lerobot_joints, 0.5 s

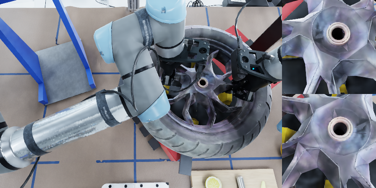R joints 50 -81 121 -85 128 -24, 425 -331 221, 3 19 -98, 99 -16 0, 14. L joints -34 -159 -74 -88 -120 36, 470 -136 225, -6 -19 -98, -96 27 1, 14. Camera 211 -19 794, 33 -2 -94, -3 -100 1
{"right_j1.pos": 50.3, "right_j2.pos": -81.3, "right_j3.pos": 121.0, "right_j4.pos": -84.6, "right_j5.pos": 128.0, "right_j6.pos": -23.9, "right_grip.pos": 16, "left_j1.pos": -33.9, "left_j2.pos": -159.4, "left_j3.pos": -74.2, "left_j4.pos": -88.3, "left_j5.pos": -120.4, "left_j6.pos": 36.4, "left_grip.pos": 16}

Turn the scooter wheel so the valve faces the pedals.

{"right_j1.pos": 53.2, "right_j2.pos": -77.5, "right_j3.pos": 117.3, "right_j4.pos": -87.8, "right_j5.pos": 132.5, "right_j6.pos": -39.6, "right_grip.pos": 0, "left_j1.pos": -31.8, "left_j2.pos": -156.9, "left_j3.pos": -79.8, "left_j4.pos": -87.9, "left_j5.pos": -116.6, "left_j6.pos": 22.2, "left_grip.pos": 0}
